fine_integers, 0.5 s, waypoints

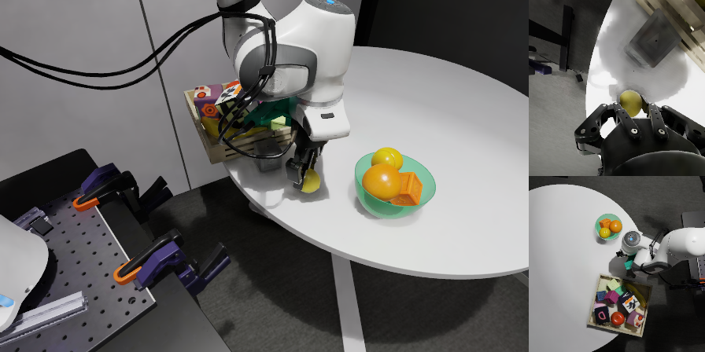R 528 -112 30, 0 1 -100, 96 29 1, 49. Camera 162 -397 498, 46 53 -71, 75 -66 1
52774,-11206,2964,-18717,-25175,-195,4896

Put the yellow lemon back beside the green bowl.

52950,-11154,2564,-18918,-25080,-8,882
